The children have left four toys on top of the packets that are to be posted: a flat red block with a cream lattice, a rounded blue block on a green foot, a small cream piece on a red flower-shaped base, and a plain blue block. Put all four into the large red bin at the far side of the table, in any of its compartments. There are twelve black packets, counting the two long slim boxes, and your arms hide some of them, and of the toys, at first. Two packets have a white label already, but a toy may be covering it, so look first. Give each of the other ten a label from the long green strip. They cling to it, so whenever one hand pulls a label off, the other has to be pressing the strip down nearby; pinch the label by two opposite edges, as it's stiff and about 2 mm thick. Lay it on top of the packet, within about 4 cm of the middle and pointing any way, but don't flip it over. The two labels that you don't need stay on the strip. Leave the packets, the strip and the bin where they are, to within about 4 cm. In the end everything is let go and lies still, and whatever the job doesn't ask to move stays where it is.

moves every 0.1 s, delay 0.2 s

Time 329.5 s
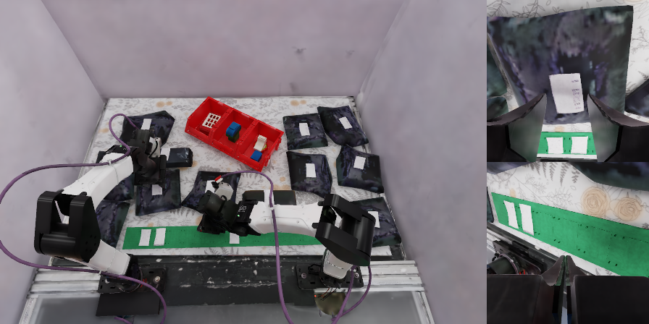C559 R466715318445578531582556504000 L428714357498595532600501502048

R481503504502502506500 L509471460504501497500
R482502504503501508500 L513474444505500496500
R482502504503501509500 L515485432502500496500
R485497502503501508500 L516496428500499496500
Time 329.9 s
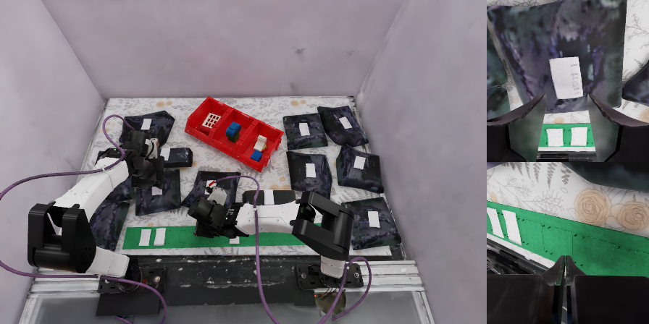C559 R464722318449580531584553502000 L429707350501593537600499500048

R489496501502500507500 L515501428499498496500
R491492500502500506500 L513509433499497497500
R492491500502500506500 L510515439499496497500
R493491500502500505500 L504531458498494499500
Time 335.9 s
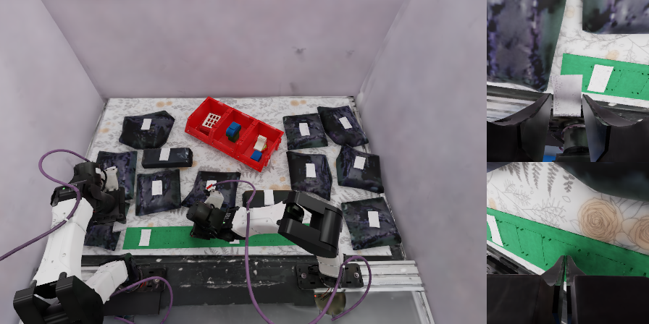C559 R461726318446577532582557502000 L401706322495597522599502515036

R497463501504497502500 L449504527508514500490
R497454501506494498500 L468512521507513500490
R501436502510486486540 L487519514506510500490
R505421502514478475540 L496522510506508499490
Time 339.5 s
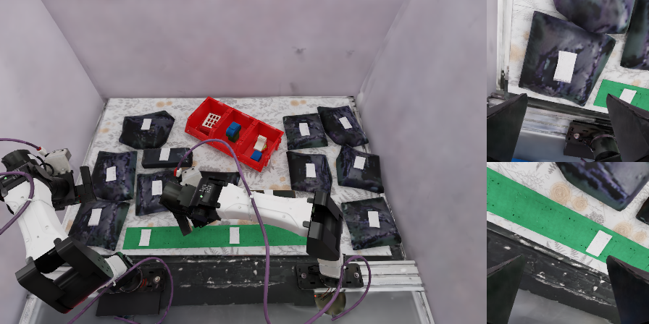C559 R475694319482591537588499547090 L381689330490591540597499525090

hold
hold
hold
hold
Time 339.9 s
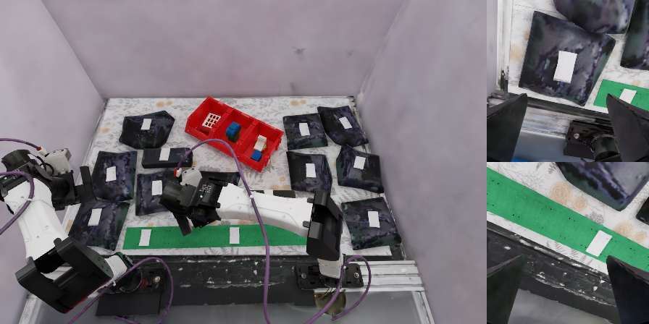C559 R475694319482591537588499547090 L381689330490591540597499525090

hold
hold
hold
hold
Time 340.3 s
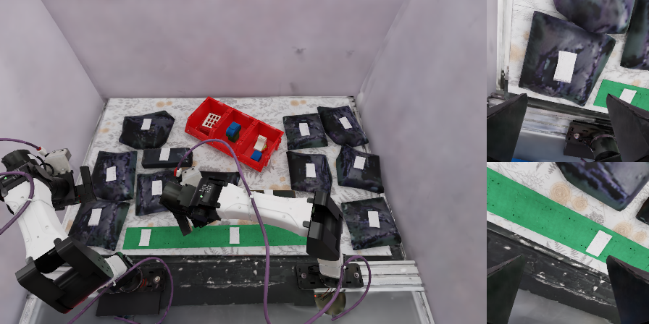C559 R475694319481591537588499547090 L381689330490591540597499525090

done
